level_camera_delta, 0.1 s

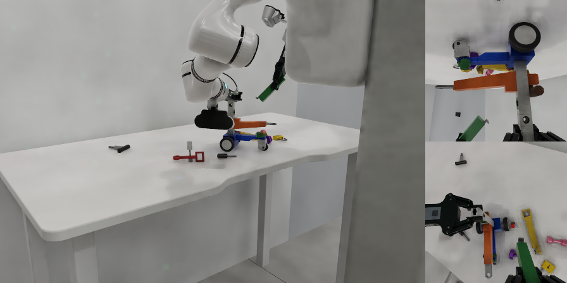R 195 132 1183, -32 94 -9, 35 21 91, 18. L 57 164 1132, 29 26 92, -95 0 30, 18. Camera 318, 0 26 97, 100 0 0

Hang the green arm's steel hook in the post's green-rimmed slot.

R475511471508493495482 L500500500500500500482
